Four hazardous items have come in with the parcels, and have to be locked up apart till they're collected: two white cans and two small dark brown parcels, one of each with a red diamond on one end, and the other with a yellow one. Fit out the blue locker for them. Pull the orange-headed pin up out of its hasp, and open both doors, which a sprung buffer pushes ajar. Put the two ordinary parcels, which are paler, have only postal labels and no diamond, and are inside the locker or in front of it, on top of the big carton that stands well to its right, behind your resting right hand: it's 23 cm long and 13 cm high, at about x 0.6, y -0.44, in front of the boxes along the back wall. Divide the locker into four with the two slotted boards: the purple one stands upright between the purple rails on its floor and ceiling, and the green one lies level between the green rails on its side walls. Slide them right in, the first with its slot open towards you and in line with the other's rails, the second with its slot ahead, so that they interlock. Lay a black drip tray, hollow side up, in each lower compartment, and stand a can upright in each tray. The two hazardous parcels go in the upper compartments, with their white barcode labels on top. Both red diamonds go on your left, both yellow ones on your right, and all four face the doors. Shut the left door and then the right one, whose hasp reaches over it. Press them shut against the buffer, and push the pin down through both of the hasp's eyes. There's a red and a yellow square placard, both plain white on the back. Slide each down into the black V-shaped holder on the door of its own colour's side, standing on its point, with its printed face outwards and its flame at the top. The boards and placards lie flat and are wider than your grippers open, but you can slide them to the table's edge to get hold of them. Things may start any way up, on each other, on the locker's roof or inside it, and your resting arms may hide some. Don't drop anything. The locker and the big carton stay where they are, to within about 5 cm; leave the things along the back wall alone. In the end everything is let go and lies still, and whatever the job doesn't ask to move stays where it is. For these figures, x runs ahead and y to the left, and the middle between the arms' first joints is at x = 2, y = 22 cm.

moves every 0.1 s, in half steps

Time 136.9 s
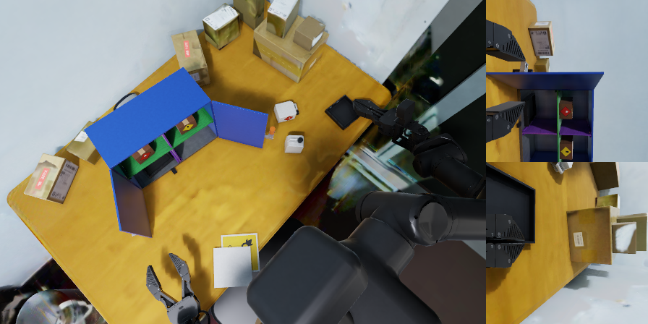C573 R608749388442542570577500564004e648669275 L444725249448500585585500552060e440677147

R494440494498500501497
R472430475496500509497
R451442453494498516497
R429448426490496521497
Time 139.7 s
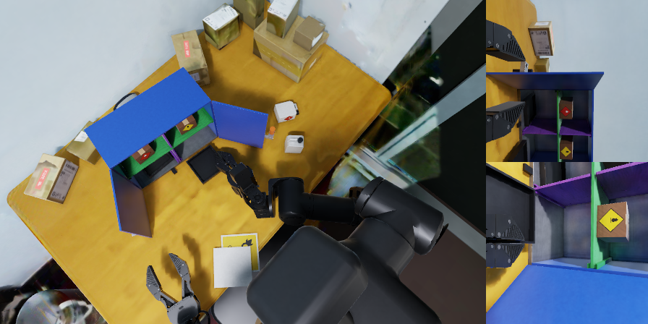C573 R482745335444542571578500562004e602711278 L444725249448500585585500552060e441677145

R498496504
R498496504
R498496504
R499496503
R499496503
R499496503
R499496503
R499496503
R499496503
R499496503
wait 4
R494500513
R486500526
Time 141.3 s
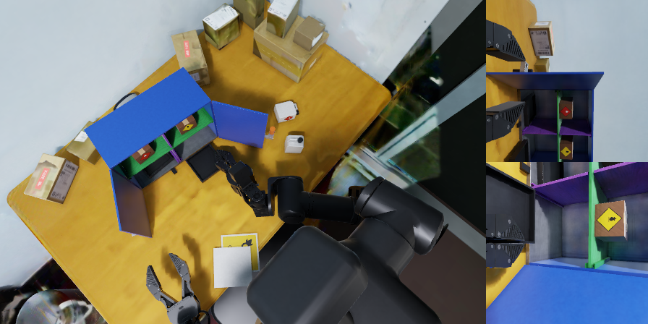C573 R481744336444542571578500562004e601711279 L444725249448500585585500552060e441677145

R472498542
R460498549
R452496559
R450498563
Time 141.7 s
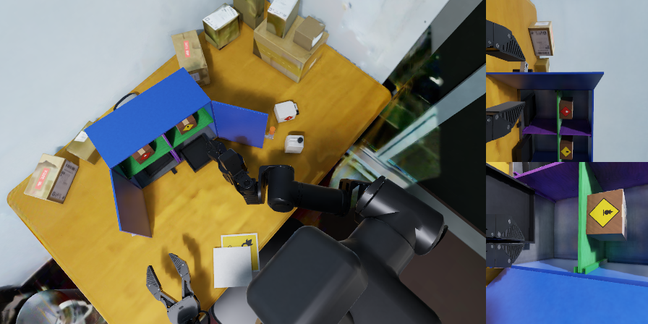C573 R473744346444542571578500562004e593712284 L444725249448500585585500552060e441677145

R449496566
R451496564
R453496561
R456498557
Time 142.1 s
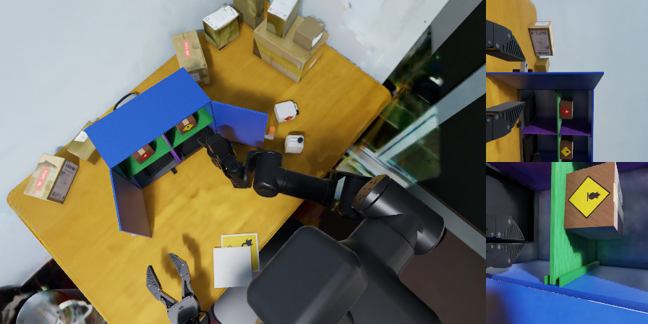C573 R464744358444542571578500562004e583712289 L444725249448500585585500552060e441677145

R474508533
R490518511e492494517
R499516498e502496511
R499508498
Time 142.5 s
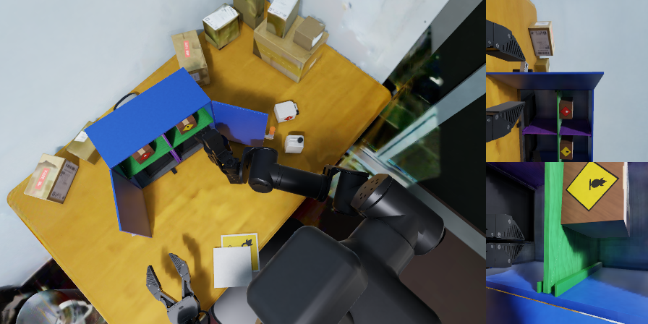C573 R462746361444542571579500562004e580711292 L444725249448500585585500552060e441677145

R499500498500500500514
R499500498500500500513
R499500498500498500511
hold
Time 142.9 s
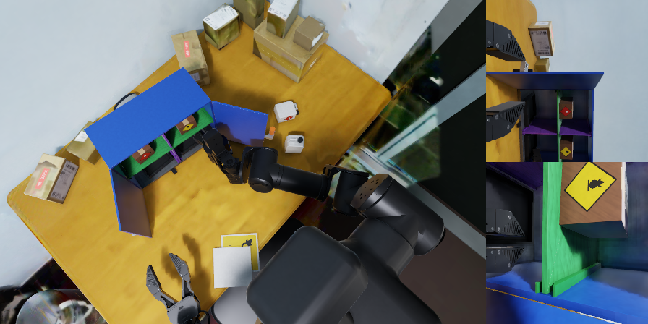C573 R462746361444542571578500562015e580711292 L444725249448500585585500552060e441677145

hold
R499504498
R499504498
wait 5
R499486498
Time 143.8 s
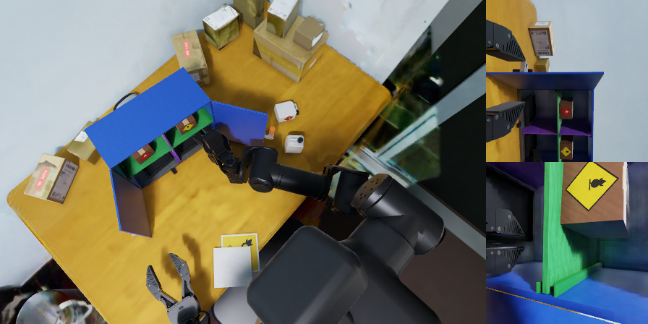C573 R461746361444542571578500562015e581711292 L444725249448500585585500552060e441677145

R499470498
R522470474
R544480450
R560498426
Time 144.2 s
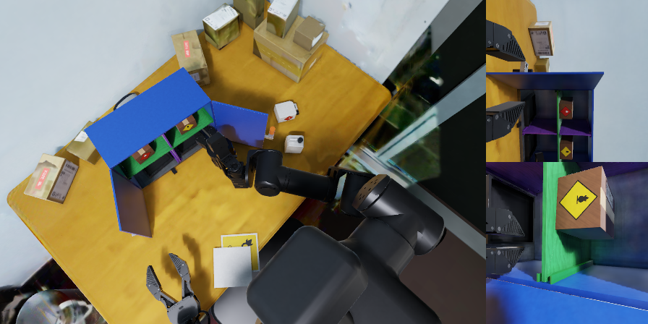C573 R467741355444542571578500562015e587711290 L444725249448500585585500552060e441677145

R563498420
R575486424487492509507
R586474431474486519507
R609462447474478526514
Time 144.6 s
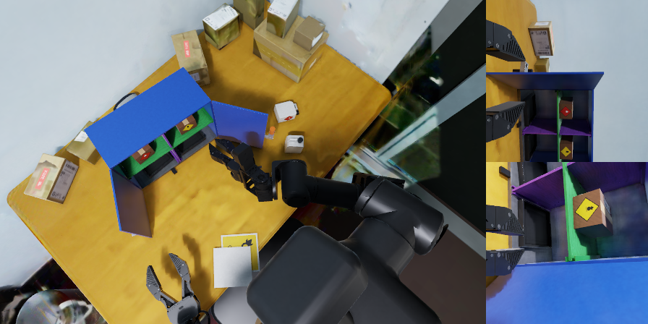C573 R481736340433543561572516568022e608706285 L444725249448500585585500552060e441677145

R620460447477470531511
R636466456490470525514e674372468
R640476459501472521509e645362455
R645486467511474514512
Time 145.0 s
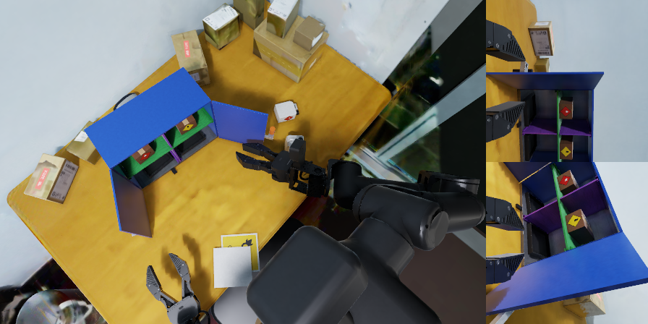C573 R504726331413528541549533581036e638683280 L444725249448500585585500552060e441677145

R648494475517476508509
R649504488522480500512
R650506497527484497508e538420440
R646512509526486493511e523444443
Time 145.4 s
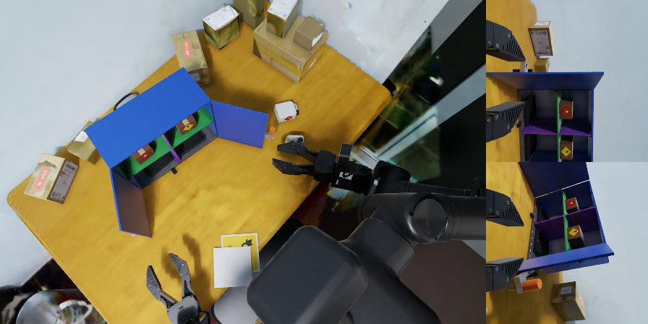C573 R532724328407519531534520592049e650664272 L444725249448500585585500552060e441677145

R644516522527488490508
R631526538527486487513
R622540546525484484510
R580558558515478486513
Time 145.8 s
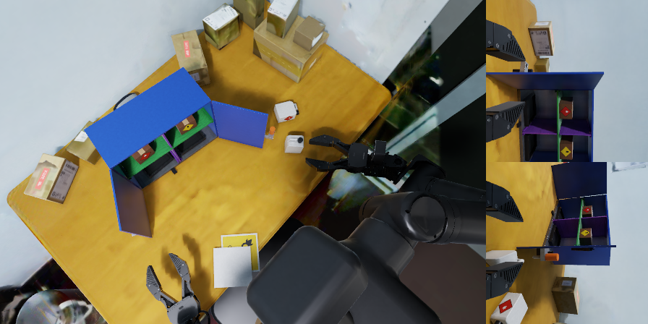C573 R557730334405522522523502597062e650662270 L444725249448500585585500552060e441677145

R542570566507472488509e475560568
R503566560503472493508e464572573
R487560554501476497505
R484534531500486500500
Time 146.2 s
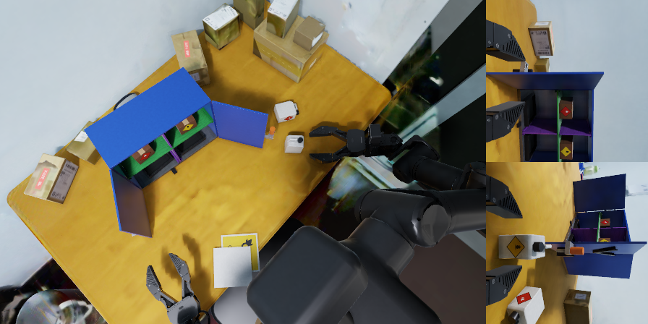C573 R559743343403526504504500600071e645673283 L444725249448500585585500552060e441677145

R492508517
hold
hold
hold
R484504501
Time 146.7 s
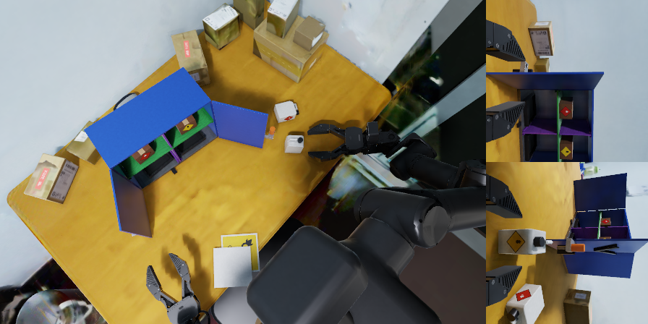C573 R558744345403525504504500600072e643675284 L444725249448500585585500552060e441677145

R465510501
R455510500
R458508501
R461508501
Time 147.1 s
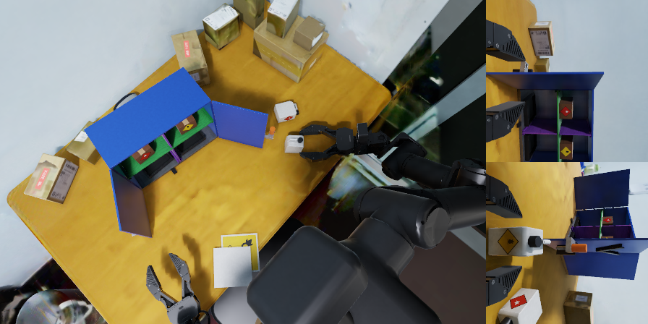C573 R550746345403526504504500600072e641677286 L444725249448500585585500552060e441677145

R461508501
R474504500500498500460
R488500500500498500460
R498500501500498500460
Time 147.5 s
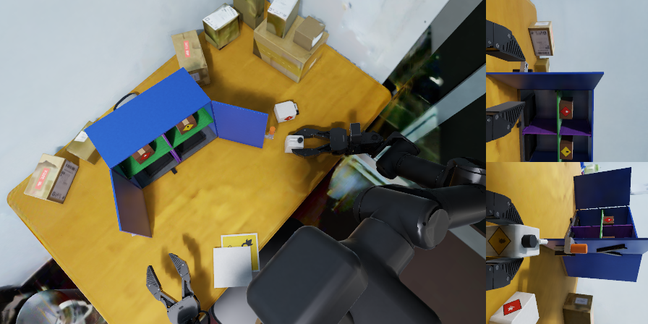C573 R546747345403525503503500600043e640679287 L444725249448500585585500552060e441677145

R497500499500500500466
R498500501500500500471
R500500500500500500471
R500500500500500500471
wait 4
R499474498
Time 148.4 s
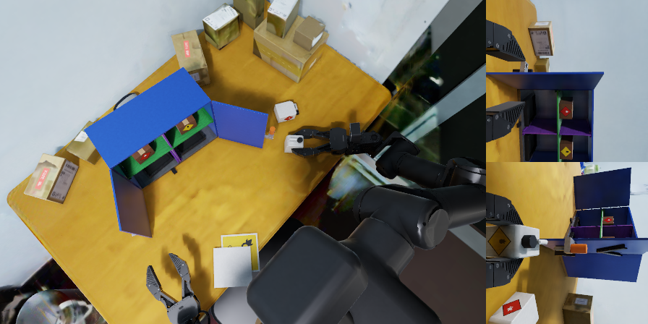C573 R546746345403526503504500600041e641678287 L444725249448500585585500552060e441677145

R497446495497500499490
R483444473487504506490
R472462449476506511490
R450474425463512512490
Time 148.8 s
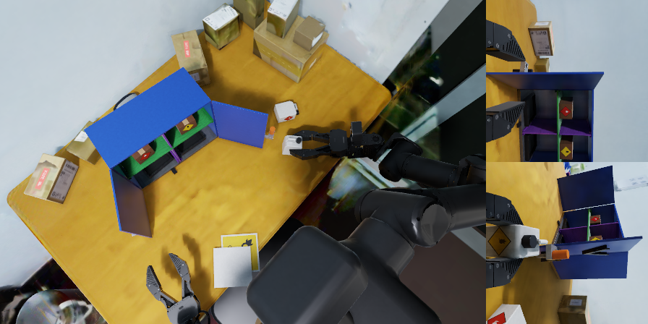C573 R542738339403522506508513599041e645671285 L444725249448500585585500552060e441677145

R430474419456518514490e514492451
R406468423457520506490e513492461
R395464443460524497490
R384458463471522485490
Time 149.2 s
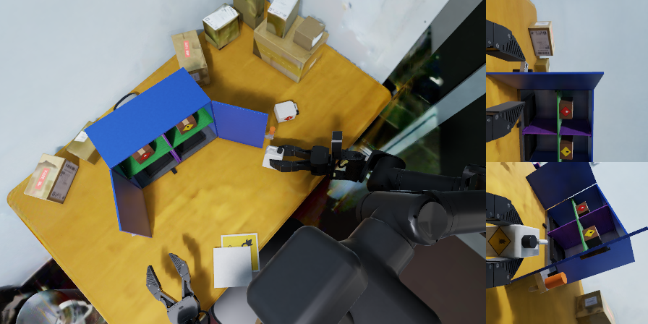C573 R524734328405526517527540588041e646670281 L444725249448500585585500552060e441677145

R381468476479520475490
R378470487492516472490
R379474492498512471490e436574574
R379484496508512471490e404604568
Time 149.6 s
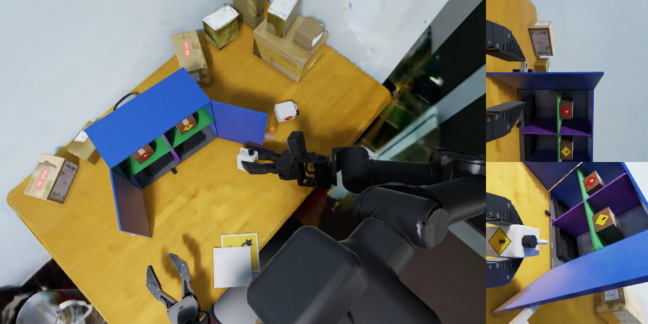C573 R503734326419551528550536579041e637679292 L444725249448500585585500552060e441677145

R373484502515514476490
R370494505528518484490
R367500507539520494490
R387506505542522506490
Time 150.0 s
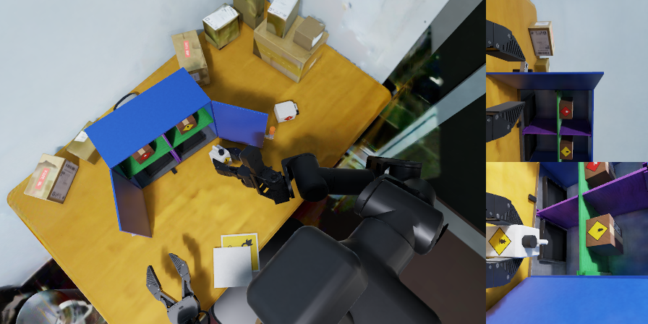C573 R481735330431550552565512575041e611702294 L444725249448500585585500552060e441677145

R407506507545520514490
R436510508539516516490
R452510507531512516490
R475506509518506510490
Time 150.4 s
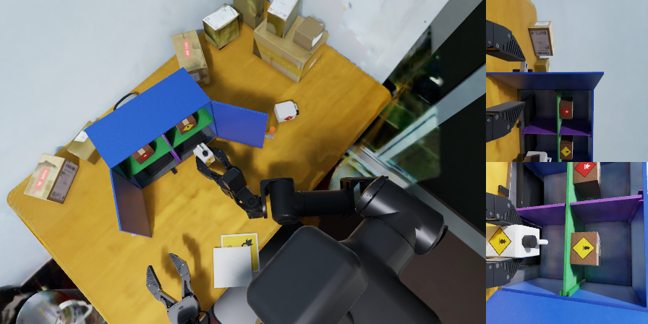C573 R469737332434527570573500569041e597710286 L444725249448500585585500552060e441677145

R489504502e489506486
R497494502e499502491
R500496500
R500496500
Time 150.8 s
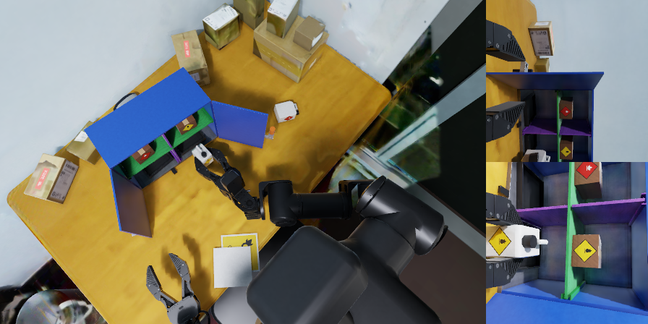C573 R468737332434526570573500568041e596711285 L444725249448500585585500552060e441677145

R499496503
R499494503
R499494503
R498496501
R499496503
R499496503
R499496503
R498496501
R494494509
R487492517499500503490
R471492540
R457494558
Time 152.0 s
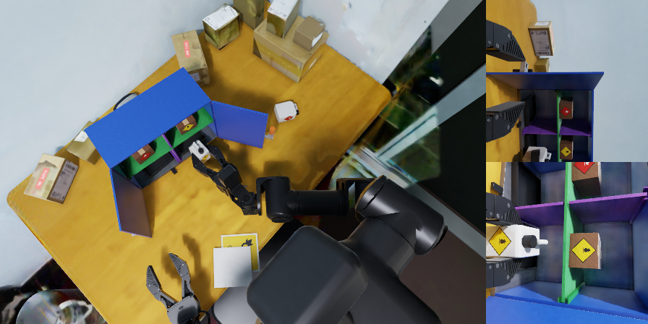C573 R465737337433526570573501569041e592711286 L444725249448500585585500552060e441677145

R448492571
R445492573
R448492571
R450492567
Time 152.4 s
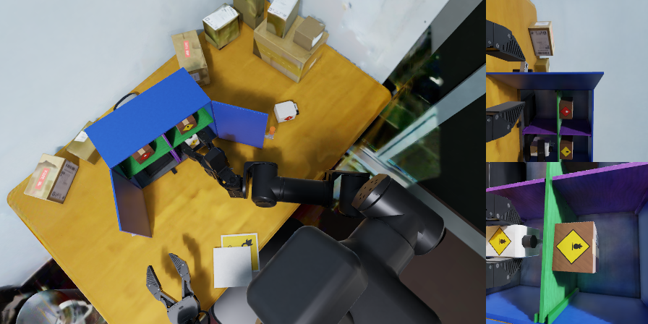C573 R454737350433526570573501569041e582712291 L444725249448500585585500552060e441677145

R469502541
R489514516
R498524501
R499526498
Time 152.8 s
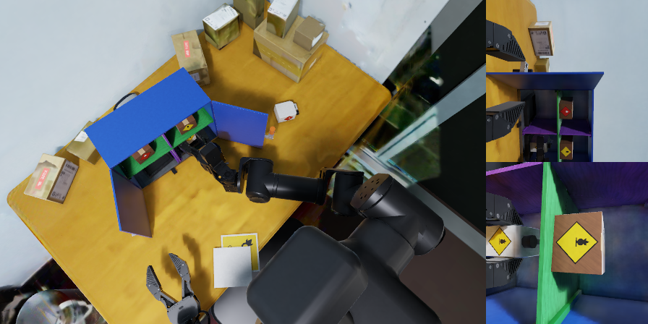C573 R452740354434525570573501568041e578711292 L444725249448500585585500552060e441677145

R499516498
R499504498
R497496499500500500531
R497496499500500500531
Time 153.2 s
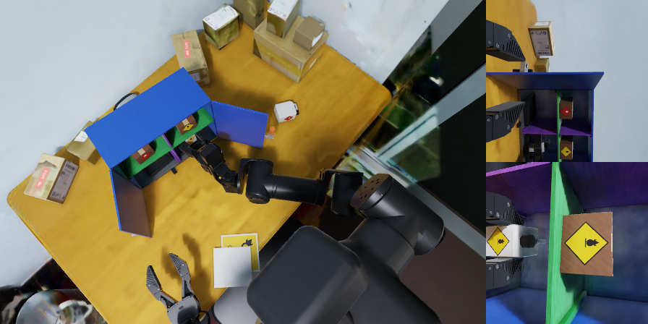C573 R452742354434526570573501568052e578712291 L444725249448500585585500552060e441677145

R497496499501500502527
R500500500500500500512
hold
hold
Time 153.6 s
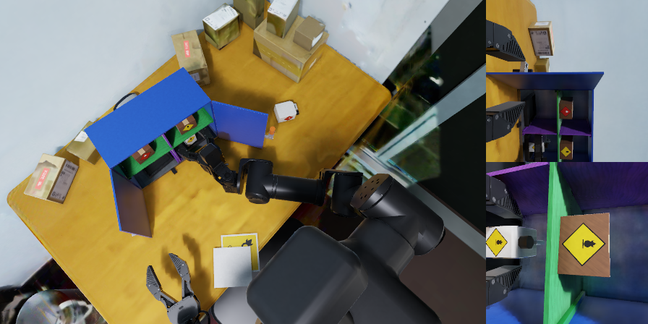C573 R452741354434525570573501568071e578712291 L444725249448500585585500552060e441677145

hold
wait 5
R521496473
R542494447
R556496424
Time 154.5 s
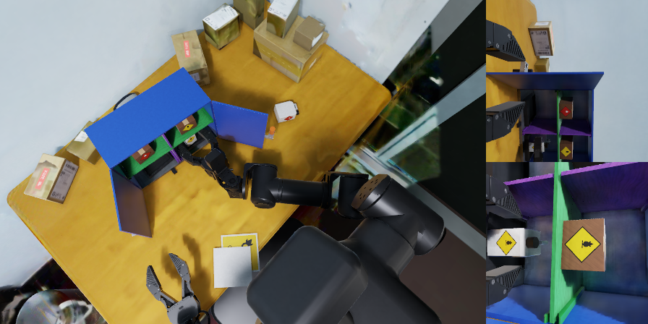C573 R457740348434525571573501568071e584712289 L444725249448500585585500552060e441677145

R560496419496498498500
R572484412480494494500
R582474410465492489500
R600472422458484494505
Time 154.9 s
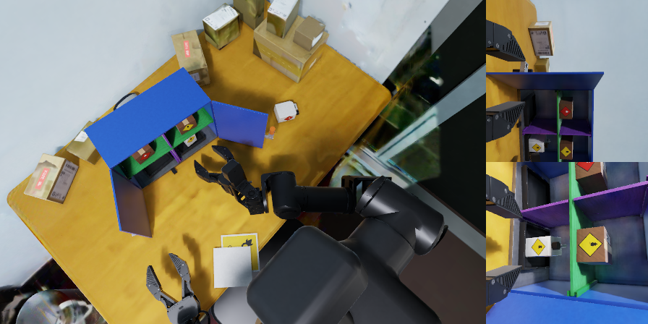C573 R472737330432541561570510571072e602708287 L444725249448500585585500552060e441677145

R612486431455474500505
R632508461465468508506e671396505
R639520480472466516500e670364499
R650534504486470516500
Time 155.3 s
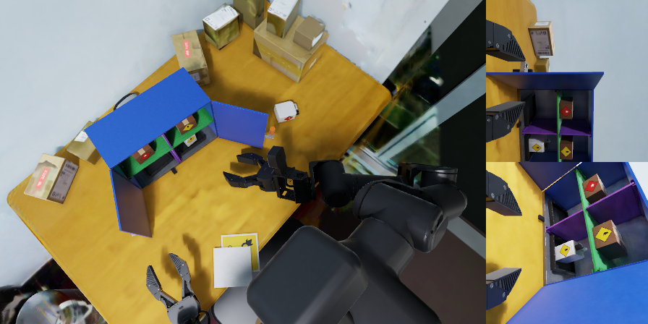C573 R495736322416543532548535580077e631689288 L444725249448500585585500552060e441677145

R648534517497472518500
R646534528506474517500
R643528539514476517500
R635518552521478515500
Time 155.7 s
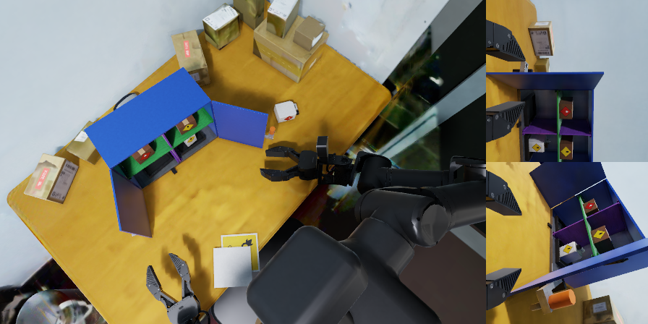C573 R521738327405527514524536590078e644671286 L444725249448500585585500552060e441677145

R631512561527480513500e507502467
R623502574533480510506e497520476
R617496587536484508506
R600490605539482501506
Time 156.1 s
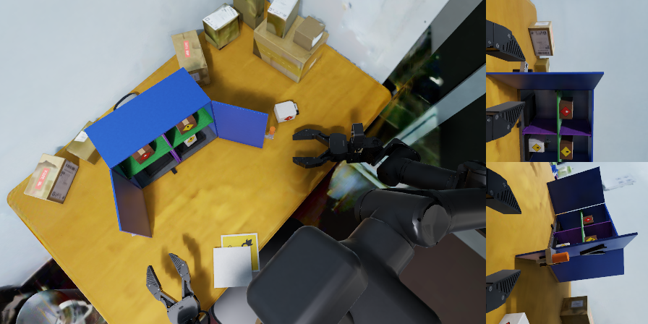C573 R545738340402517503505516599082e643674285 L444725249448500585585500552060e441677145

R589496614538480492500
R561500629531476482500
R539508636526474474500
R510516631516474469500e428516607
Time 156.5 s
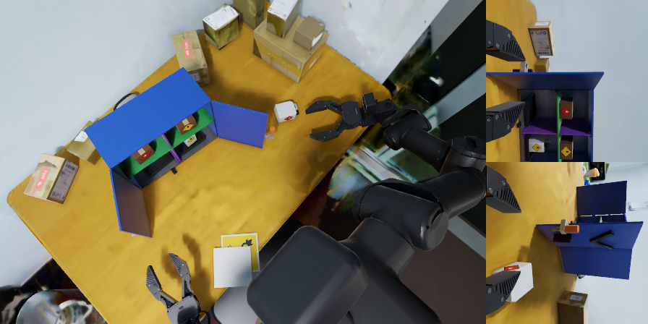C573 R557740363406532488487498599084e634677301 L444725249448500585585500552060e441677145

R492526621507476467500e408520606
R481520604503482472500
R477514591502484477500
R483506551500492488500
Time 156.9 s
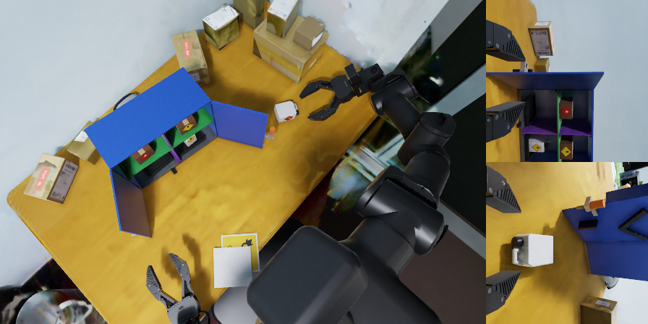C573 R556745380417550476472501596084e618680318 L444725249448500585585500552060e441677145

R482494528
R498500504
hold
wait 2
R487512494
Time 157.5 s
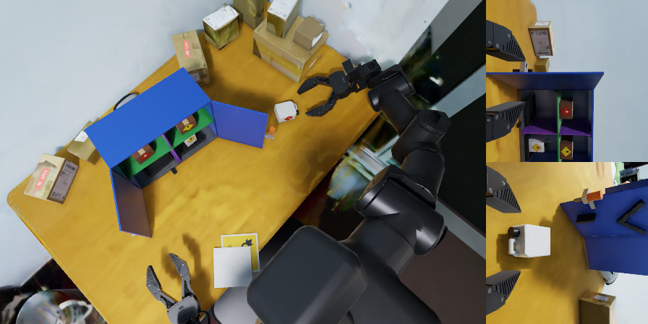C573 R554745382417550476473500596084e615681320 L444725249448500585585500552060e441677145

R474520488
R465522487
R467522485
R466520488
